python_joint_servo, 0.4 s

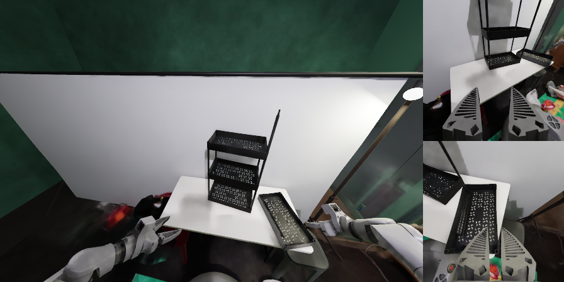R joints -70 -40 23 -86 10 -45 39, 421 -564 124, 50 5 -87, 11 -99 0, 33. L joints 97 28 -15 -120 -9 16 -37, 375 217 203, 63 -50 -59, -63 -78 0, 89. Base. Camera 55 22 884, 87 0 -49, 0 -100 1
right.servo_j([-1.214, -0.693, 0.406, -1.493, 0.175, -0.777, 0.687])
right.gripper.move(0.033)
left.servo_j([1.687, 0.490, -0.255, -2.095, -0.159, 0.277, -0.639])
left.gripper.move(0.089)
base.move(0.000, 0.000, 0.000)

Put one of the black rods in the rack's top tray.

right.gripper.move(0.034)
left.gripper.move(0.090)
base.move(0.019, -0.005, 0.005)
